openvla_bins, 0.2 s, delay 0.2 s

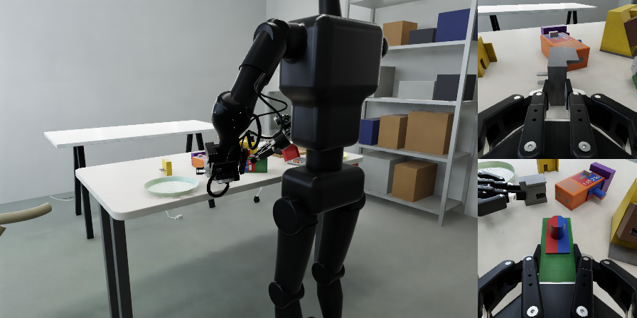R 59 0 1351, -82 55 14, 1 -23 97, 45. L -111 41 1271, -27 2 96, 96 -6 27, 21. Camera 369, 0 -97 -23

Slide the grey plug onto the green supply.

128 128 128 128 128 128 0 150 124 121 128 147 132 0
